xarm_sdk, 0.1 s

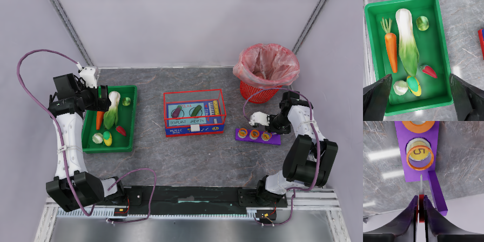R 271 -399 90, 12 6 -99, 99 -12 12, 7. L 326 364 258, 76 -9 -65, -13 -99 0, 81. Camera -159 7 949, 49 3 -87, 1 -100 -3
right.set_servo_cartesian([271.2, -398.6, 89.9, 173.3, -4.2, 83.4])
right.set_gripper_position(71)
left.set_servo_cartesian([325.7, 363.6, 258.1, -179.7, -49.8, -7.6])
left.set_gripper_position(843)

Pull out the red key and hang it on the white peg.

right.set_servo_cartesian([269.7, -399.4, 87.8, 173.4, -4.3, 82.9])
right.set_gripper_position(229)
left.set_servo_cartesian([325.7, 363.5, 258.0, -179.7, -49.8, -7.5])
